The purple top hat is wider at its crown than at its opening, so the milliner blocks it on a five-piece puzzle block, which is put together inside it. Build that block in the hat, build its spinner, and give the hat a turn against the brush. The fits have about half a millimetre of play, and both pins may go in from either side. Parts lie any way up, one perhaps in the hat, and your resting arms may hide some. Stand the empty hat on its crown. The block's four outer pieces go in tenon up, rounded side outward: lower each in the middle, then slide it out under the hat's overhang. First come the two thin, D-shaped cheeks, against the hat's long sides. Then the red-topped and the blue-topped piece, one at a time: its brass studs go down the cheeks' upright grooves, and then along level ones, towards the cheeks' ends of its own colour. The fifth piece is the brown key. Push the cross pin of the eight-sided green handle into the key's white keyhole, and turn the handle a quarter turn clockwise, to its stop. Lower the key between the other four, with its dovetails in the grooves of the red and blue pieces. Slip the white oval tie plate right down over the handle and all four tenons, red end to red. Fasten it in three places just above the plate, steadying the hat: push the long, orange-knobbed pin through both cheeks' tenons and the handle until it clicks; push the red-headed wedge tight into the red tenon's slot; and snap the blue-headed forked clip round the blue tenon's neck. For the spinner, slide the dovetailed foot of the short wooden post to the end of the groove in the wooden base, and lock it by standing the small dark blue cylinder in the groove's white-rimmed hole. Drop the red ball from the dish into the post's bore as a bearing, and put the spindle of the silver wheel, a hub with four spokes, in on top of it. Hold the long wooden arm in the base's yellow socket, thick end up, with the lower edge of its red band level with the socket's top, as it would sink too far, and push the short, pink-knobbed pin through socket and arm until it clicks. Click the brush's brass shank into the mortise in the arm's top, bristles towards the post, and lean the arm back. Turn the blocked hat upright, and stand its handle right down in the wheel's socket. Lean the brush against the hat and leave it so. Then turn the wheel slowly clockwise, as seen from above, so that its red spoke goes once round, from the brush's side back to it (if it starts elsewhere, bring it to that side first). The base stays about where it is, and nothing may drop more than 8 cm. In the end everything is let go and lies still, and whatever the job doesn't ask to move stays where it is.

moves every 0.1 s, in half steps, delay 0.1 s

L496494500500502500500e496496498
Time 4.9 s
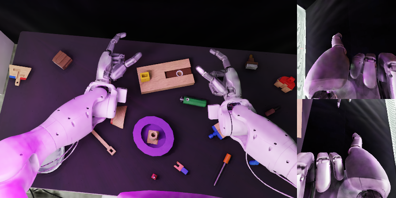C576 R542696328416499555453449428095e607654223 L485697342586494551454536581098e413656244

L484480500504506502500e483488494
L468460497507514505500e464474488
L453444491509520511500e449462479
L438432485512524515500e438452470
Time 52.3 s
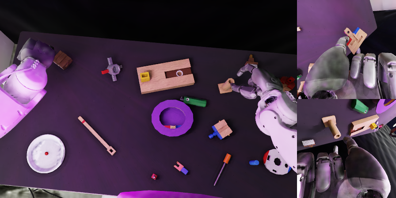C576 R574711319457586526441494420035e616655209 L409698331458589519512484598047e391622232

L519480494e495494492
L502496500
hold
hold
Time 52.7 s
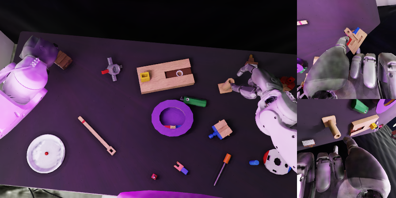C576 R574711319457586526441494420035e616655209 L413693330462590520512483598047e390621230

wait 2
L512504501500502496490e500502502
L542512499499504488490e505506508
L584524497497508476490e510514515
L626534492498512464490e515522523
L661540483495512452490e521532528
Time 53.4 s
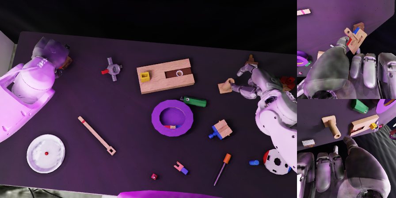C576 R574711319457586526441494420035e616655209 L427697330475595521514482597047e391624232

L688538470492510441490e526544531
L706532455487508433490e530554531
L713522443482502426490e533566527
L710508435477494420490e536576520
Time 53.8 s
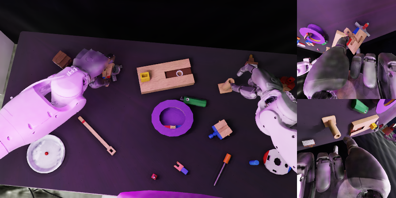C576 R574711319457586526441494420035e616655209 L468704323522596514512483598047e397634238

L694494431473486416490e537584510
L670480433467478415490e538590498
L640474441459470418490e539594486
L609472452453464421490e540594476
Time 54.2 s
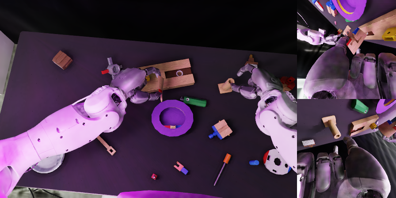C576 R574711319457586526441494420035e616655209 L511700308580560503490509599047e406654239

L575478466450460429490e536588464
L548488477447458435490e535584456
L524500483446456444490e533574450
L505512487449458453490e528564447
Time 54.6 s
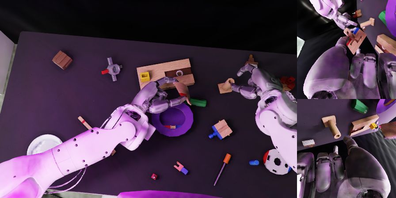C576 R574711319457586526441494420035e616655209 L522697303596522514476549584047e412669232

L495520490454464463490e525552449
L489522491461472472490e519540456
L489520493472480479490e514528466
L493514495485488488490e508514481
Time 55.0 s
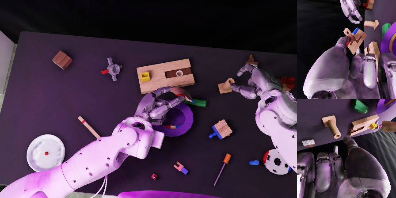C576 R574711319457586526441494420035e616655209 L521701301594505534475578557047e417680223

L498504498496494496490e503506494
hold
hold
hold
